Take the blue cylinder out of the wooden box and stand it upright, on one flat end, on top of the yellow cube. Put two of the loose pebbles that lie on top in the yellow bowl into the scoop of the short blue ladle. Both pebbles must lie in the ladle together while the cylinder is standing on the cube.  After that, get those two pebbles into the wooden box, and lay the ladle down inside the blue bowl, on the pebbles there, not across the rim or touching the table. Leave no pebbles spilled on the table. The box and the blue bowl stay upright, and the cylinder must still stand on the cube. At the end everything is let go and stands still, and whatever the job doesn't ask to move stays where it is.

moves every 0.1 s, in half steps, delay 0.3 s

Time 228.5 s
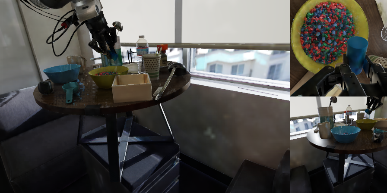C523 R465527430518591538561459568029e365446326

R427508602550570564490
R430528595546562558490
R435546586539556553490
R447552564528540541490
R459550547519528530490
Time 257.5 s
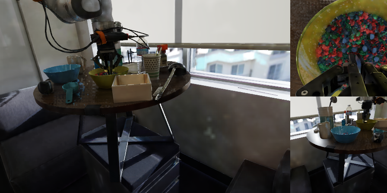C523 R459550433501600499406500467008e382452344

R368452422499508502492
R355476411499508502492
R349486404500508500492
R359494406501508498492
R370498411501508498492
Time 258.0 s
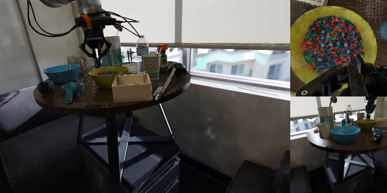C523 R449537427500600500406500467008e375448335

R403512431501508496492
R432526452501506496492
R463528473503506497492
R481524487503504497492
R491512497
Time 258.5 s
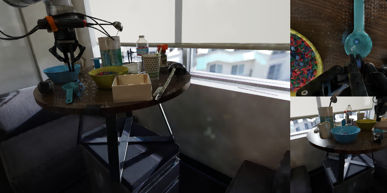C523 R425538412499600498405498470008e360446316

R494500500
R495492503
R495488503
R495488503
R495488503
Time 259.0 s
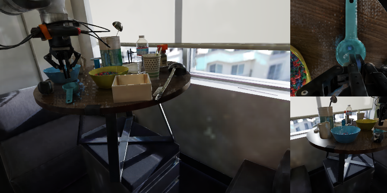C523 R422543409499600499405499470008e358447313

R495488503
R496492501
R496496501
hold
hold
hold
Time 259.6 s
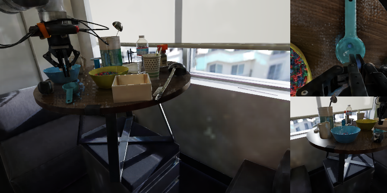C523 R422541410500600500404500471008e357447312

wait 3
R504510499
R504520499
R504540499
R504556499
R506560500
R506556500
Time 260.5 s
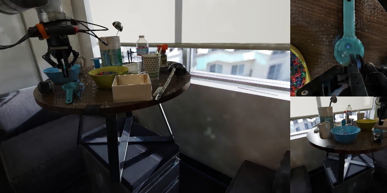C523 R421543410500600500404500472008e357447312

R508542501
R508530501
R509516503
R509508503
R510504501498500499514
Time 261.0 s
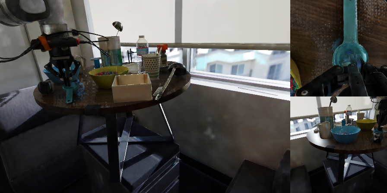C523 R421552409500600500404500472008e358447314

R510504501498500499507
R510504501498500499507
R510504501
R510490501
R508476501
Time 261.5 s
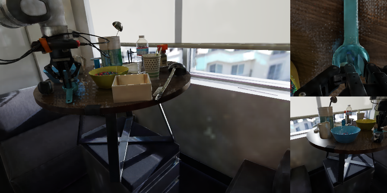C523 R421553409500600500404500472016e359447314

R508448494506500502522
R508426484509500503522
R510438453526500511520
R510456427541498516511
R504480413550498519500
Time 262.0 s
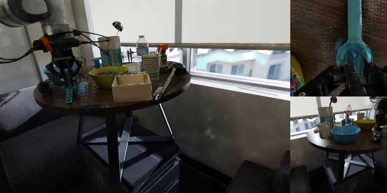C523 R422551410501600501404502472022e358447313

R499496411557498519500
R489504427552496515500
R481504445547496512500
R477500467537496508500
R479496482528496505500
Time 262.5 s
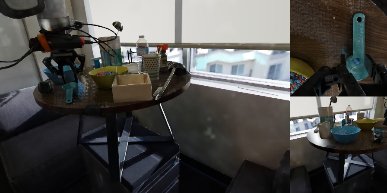C523 R429545398493597523403500474037e354450300

R480494495520496503500
R482494502515496501500
R483494507512496502500
R485494508510496501500
R485494506509496503500
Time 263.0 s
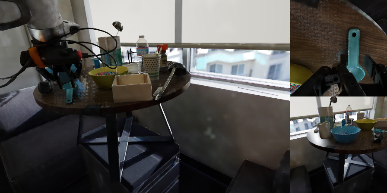C523 R429546391490592538404500474037e350454289

R487494506509496503500
R488494504508498503500
R491496501
R494498500
R497498501
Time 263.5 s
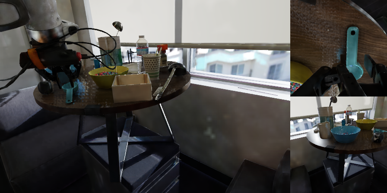C523 R428546392489591540404500472037e349455288

hold
hold
hold
hold
R501510503
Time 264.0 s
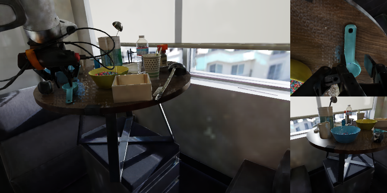C523 R427545392488590542404500472037e349456287

R500518506
R500538513498498499500
R500554519498496499500
R499560523
R499558523
R502546520
R503536516
R504524512
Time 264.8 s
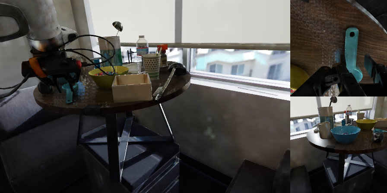C523 R426552394488590542404501471037e351454288

R503518510
R502512507
R503508505
R503506505
R503506505
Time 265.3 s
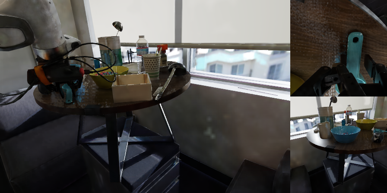C523 R426557396488590542404501471037e355453292

R503504505500498500463
R503504503500498500463
R504502501500498500465
R502498501500500500475
R502498501500500500479
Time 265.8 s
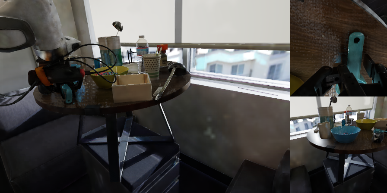C523 R425558396488590542404501471030e356452292

R502498501500500500479
R502498501500500500479
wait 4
R501486498
R501474498
R504438495
R505404491
R522366491496512507490
R539342490492524512490
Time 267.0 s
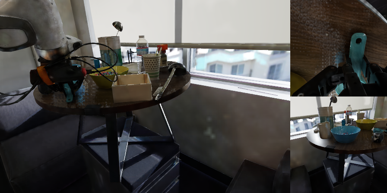C523 R427556397488590542405502470022e356452293

R558370490482558528490
R572408493473586542490
R577454499467606554490
R578484505464616562490
R580498514466622564490
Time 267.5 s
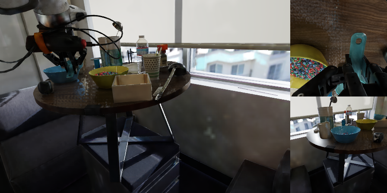C523 R434533399487588545401493486022e354453292

R580500519465624566490
R578496518465624566490
R578492518466624564490
R581488517466626564490
R581486517464626562490
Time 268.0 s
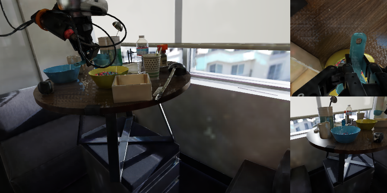C523 R449528400486590540428463558022e359448307

R581486517464626562490
R580486519462628561490
R576486517465622560490
R573486516466616556490
R561488512471598549490
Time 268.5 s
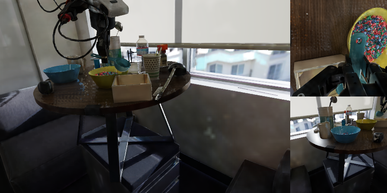C523 R465527404482591537508464593022e371447322

R552488509473584542490
R535488503478562533490
R521488501483544524490
R508488496490528518490
R500488494494518513490
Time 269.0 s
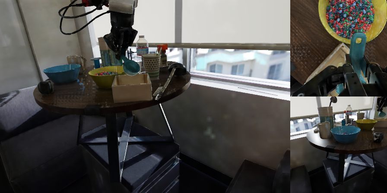C523 R478526407479592534570490571022e383449332

R495488490494512511490
R491490489497508509490
R489490488497506509490
R489490488497506509490
R492492491498506506490
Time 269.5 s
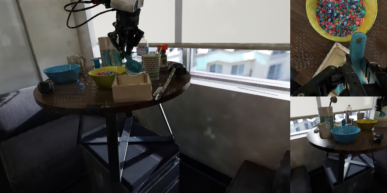C523 R481526408478592533579496561022e386450335

R495494496
R496498501
R496500501
hold
hold
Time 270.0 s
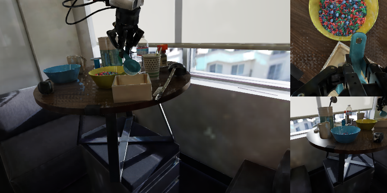C523 R481525407476591533581500559022e387450335

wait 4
R499496497507498504490
R499494496515498511490
R503492491534498524490
R512492483548498533490
R523498476557498538490
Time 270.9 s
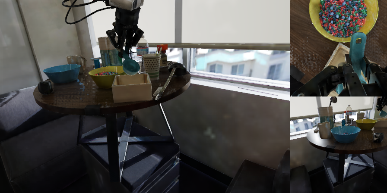C523 R480525407475590535581500559022e387451334

R532504473561498540490
R536512474561498540490
R537516477559496539490
R539522477557496538490
R540526476555496538490
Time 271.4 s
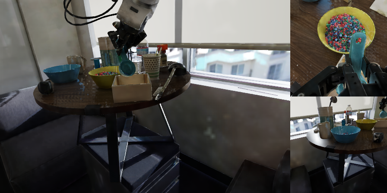C523 R479522404456566561582501558022e394453333

R541532472553496537490
R543534468552496534490
R543536468548498533490
R540536469547498531490
R534534476538496525490
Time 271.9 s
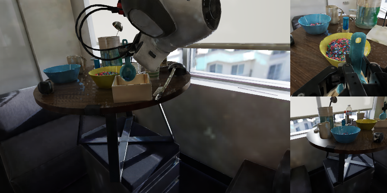C523 R484523398444524579582500558022e412463333

R530530481531496521490
R523524489523496514490
R516518495514496509490
R511512499507496504490
R508510503
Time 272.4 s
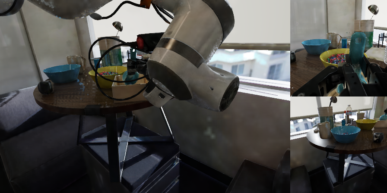C523 R489528392443490581582500557022e426476330

R508508503
R505510504
R506510502
R504512501
R497504509487500494490
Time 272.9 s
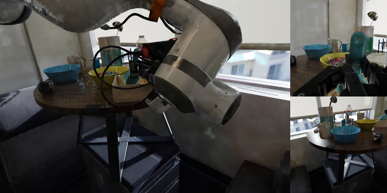C523 R490528391442484580581498558022e429481329

R490494518477500486490
R475478538451500469490
R458464555428500452490
R441446567411500438490
R431432567405502430490
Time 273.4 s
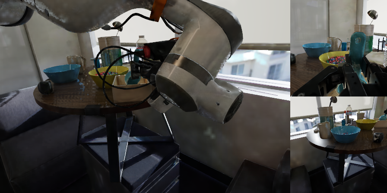C523 R491529392441488580581498559022e428479330

R416438560406506428490
R409452551410506429490
R379480558419504434490
R355500567424502438490
R326522583440498448490
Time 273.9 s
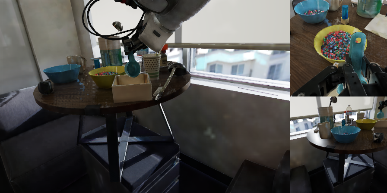C523 R484520407447552567579501562022e406461336

R309532589452494454490
R305538588462492462490
R309540583468492464490
R316536581470492464490
R321532585470490464490
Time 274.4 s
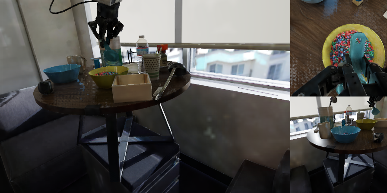C523 R460517425468587537578502562022e381449334

R324530588472490465490
R328528596472490465490
R347536596477490469490
R365542600480492472490
R398544588484494480490
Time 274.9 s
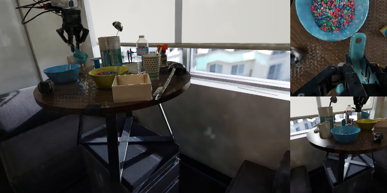C523 R417522448485598512574503567022e370447335

R424546575487496483490
R456536555489496488490
R477524537492496491490
R494508519494496492490
R502498507496496492490
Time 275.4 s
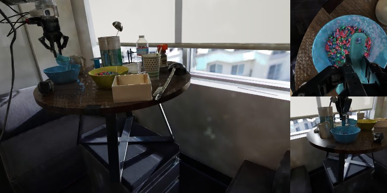C523 R390530464497600501573502569022e370450346

R504492499498496493490
R503490497498494493490
R502492494498494493490
R502494494498494493490
R502496494498494493490
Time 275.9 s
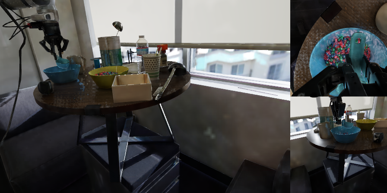C523 R388533469497600499573503568022e371452352

R501498496499496496490
R501498496
R501498496
R503498497
R503498497
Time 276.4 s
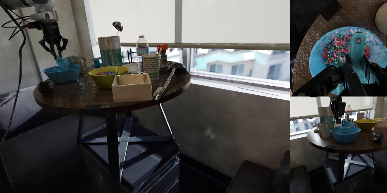C523 R388532468501600498572501570022e371452352

R501498496
R501498496
R501498496
hold
hold
hold
R499502497
R499502497
R499502497
R499502497
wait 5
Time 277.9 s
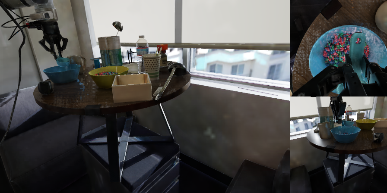C523 R389532468501600498571501570022e371452351

R501514498
R502526494
R506554487
R509576486
R508576490
R506566494
R504546499
R503532505
R501520509
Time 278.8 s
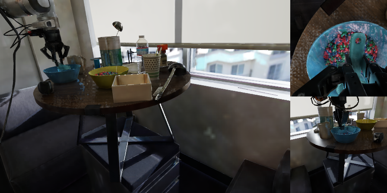C523 R390542465501600496571502570022e371451351

R501514509
R503510510
R503508510
R503508510504500499517
R503508510504500499517
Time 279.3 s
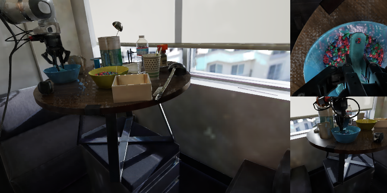C523 R390547464501600496571502570022e371451351

R503508510504500499517
R502506507503500499510
R503502505
R503500505
R503486505
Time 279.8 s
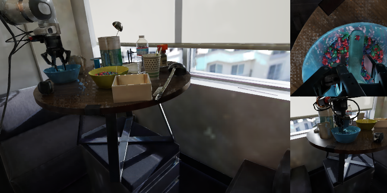C523 R390548464501600497571501570038e371451351

R501474503
R499440504
R499408504
R496370499497500501540
R495344496497500501540
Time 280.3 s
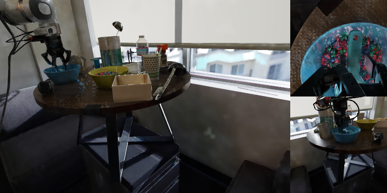C523 R390547465501600499572500570039e371451350

R491350497497500503540
R489366496496500505539
R486406497494498506530
R483438501494498506521
R482470502494498506512
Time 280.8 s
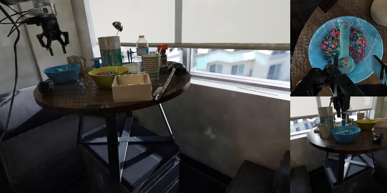C523 R392525465504600500572497569063e369450347

R484488503494500506500
R484496503493500508500
R486498504494500506500
R486498504496500507500
R486496504496500507500
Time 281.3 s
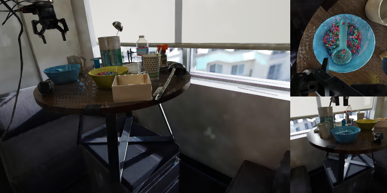C523 R392515465504600500572497570089e369450346

R485496506496500507500
R488498504496500505500
R492498504
R497500503
hold
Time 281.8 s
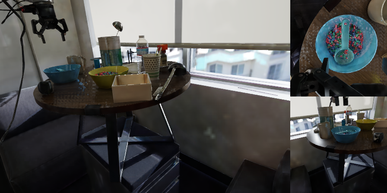C523 R390514465502600498572500570089e369450347

hold
hold
hold
hold
hold
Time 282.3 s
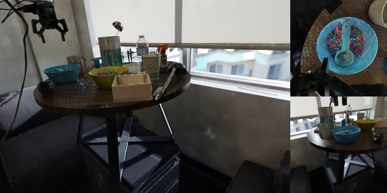C523 R390514466501600498571501570089e370451349

hold
hold
hold
hold
hold
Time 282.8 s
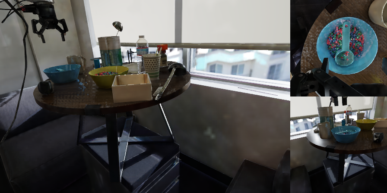C523 R390514466501600498571501570089e370451349

hold
hold
hold
hold
hold
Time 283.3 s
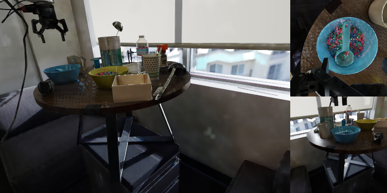C523 R390514466501600498571501570089e370451349

done
